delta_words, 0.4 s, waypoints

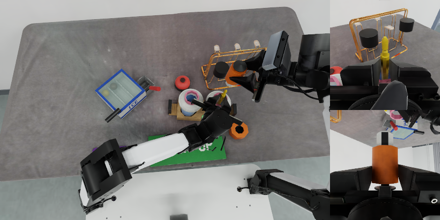R 191 482 290, -78 50 37, -43 -1 -90, 42. L 194 639 282, 45 37 82, 88 -2 -47, 14. Camera 796, -1 94 35, 100 1 0

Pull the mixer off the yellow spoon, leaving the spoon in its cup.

R left 1 up 12 near 1 tipaway 0 close 15 L close 14
